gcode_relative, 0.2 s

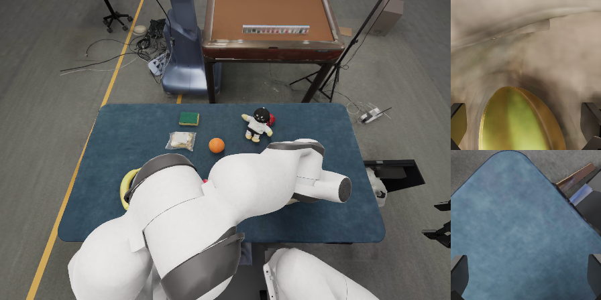R 164 -565 323, 0 0 -100, -73 68 1, 85. L 373 -228 63, 41 34 -85, -81 -29 -51, 81. Camera 133 -16 848, 41 2 -91, 1 -100 -1

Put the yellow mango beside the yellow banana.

T2 G91 G1 X-0.1 Y0.2 Z-0.3 A0.0 B0.0 C0.0 S80.9
